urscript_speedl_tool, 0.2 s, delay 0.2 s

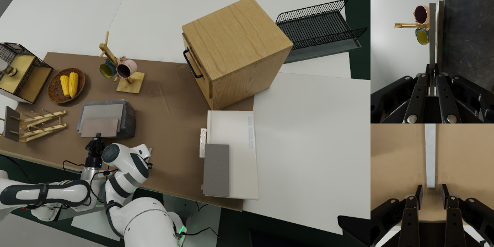R -350 899 101, -1 100 -2, 97 1 -23, 34. L -567 790 244, 2 0 100, 1 100 0, 9. Camera 921, -14 93 34, 99 15 0

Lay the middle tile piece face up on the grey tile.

speedl(in_tool([-0.001, 0.002, 0.003, 0.00, 0.00, 0.00]), a=5) # right
rq_move(156) # right
speedl(in_tool([0.000, 0.000, 0.000, 0.00, 0.00, 0.00]), a=5) # left
rq_move(255) # left
